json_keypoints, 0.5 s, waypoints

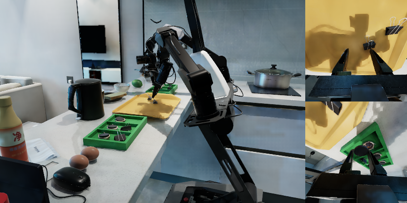R 395 -240 85, -10 -13 -99, 79 -61 0, 37. L 313 -22 63, 36 8 -93, 16 -99 -2, 57. Camera -152 1132 389, 37 -89 -28, -92 -38 0
{"right": {"points": [406.4, -224.2, 203.7, 372.4, -222.7, 85.2, 417.3, -257.1, 85.4]}, "left": {"points": [270.2, -31.4, 174.8, 319.4, -60.1, 62.3, 307.2, 15.9, 64.0]}}

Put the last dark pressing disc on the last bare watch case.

{"right": {"points": [419.2, -247.9, 201.5, 388.5, -252.4, 83.3, 426.4, -277.7, 83.2]}, "left": {"points": [263.2, -61.7, 169.9, 316.7, -90.4, 59.2, 300.3, -14.1, 59.1]}}
